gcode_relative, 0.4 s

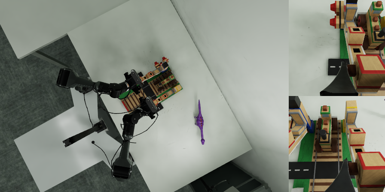R 350 -32 206, 71 5 -70, 7 -100 -1, 57. L 337 136 202, 64 4 -76, 6 -100 -1, 58. Camera 294 -5 1331, 2 4 -100, 88 -47 0

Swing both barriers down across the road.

T1 G91 G1 X-21.3 Y-0.4 Z-37.2 A-0.2 B3.6 C0.0 S16.3
T2 G91 G1 X-21.8 Y-1.8 Z-37.6 A-0.1 B3.9 C-0.1 S16.8
